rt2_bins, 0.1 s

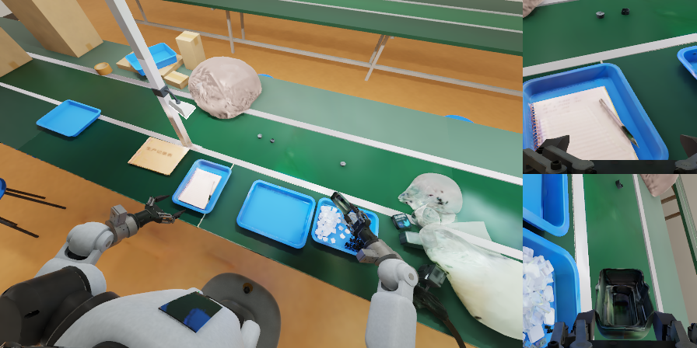R 597 -303 120, 75 54 -37, 49 -8 87, 51. L 300 360 175, 79 -17 -58, -23 -97 -3, 102. Camera 171 -101 922, 46 23 -86, 42 -91 -2

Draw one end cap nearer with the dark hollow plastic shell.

0 140 131 129 116 121 129 193 128 128 128 128 128 128 0
